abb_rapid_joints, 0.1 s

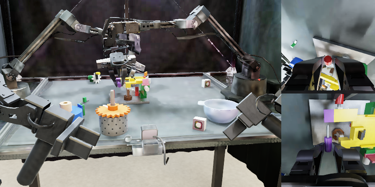R joints -3 46 -43 0 92 -95, 28 66 88, 0 -10 -99, 4 -99 10, 14. L joints 27 48 -34 -22 108 -73, 128 43 59, -54 30 -79, 4 -93 -38, 13. Camera -1022 106 369, 95 -11 -30, -12 -99 0
T_ROB_R: MoveAbsJ [-2.9,45.9,-42.9,-0.1,92.4,-94.6], vmax, fine, tool0;
T_ROB_R: g_MoveTo 14.1;
T_ROB_L: MoveAbsJ [27.1,48.0,-33.6,-22.3,107.5,-73.4], vmax, fine, tool0;
T_ROB_L: g_MoveTo 12.6;

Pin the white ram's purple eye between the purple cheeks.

T_ROB_R: MoveAbsJ [-2.9,46.4,-43.1,0.0,92.4,-94.7], vmax, fine, tool0;
T_ROB_R: g_MoveTo 0.0;
T_ROB_L: MoveAbsJ [27.1,48.0,-33.7,-22.3,107.6,-73.4], vmax, fine, tool0;
T_ROB_L: g_MoveTo 0.0;
